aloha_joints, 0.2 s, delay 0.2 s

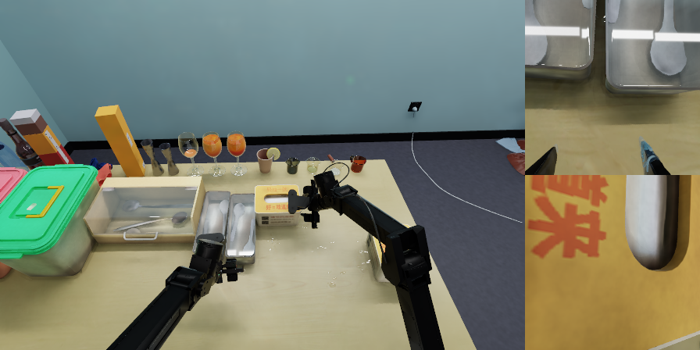R joints 18 134 114 -32 -14 -70, 558 -81 59, 47 41 -78, 87 -7 49, 51. L joints -19 74 47 -28 -5 -18, 318 205 88, 56 -11 -82, -4 -99 10, 54. Camera -65 76 859, 71 -1 -71, -4 -100 -2
[-0.332, 1.298, 0.822, -0.486, -0.085, -0.310, 0.61, 0.322, 2.347, 1.988, -0.552, -0.237, -1.225, 0.58]

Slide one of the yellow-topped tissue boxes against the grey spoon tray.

[-0.321, 1.255, 0.800, -0.488, -0.089, -0.301, 0.61, 0.316, 2.313, 1.939, -0.530, -0.228, -1.215, 0.58]
